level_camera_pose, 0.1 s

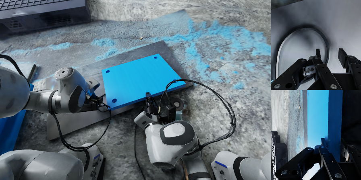R 55 584 224, -6 47 88, 15 88 -45, 29. L -274 685 209, 1 100 -7, -99 1 -11, 39. Camera 728, -3 91 41, 100 3 0
R514646306494547588515588455029 L431671302501600493401501489039

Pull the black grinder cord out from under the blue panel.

R514645306494546589515588455000
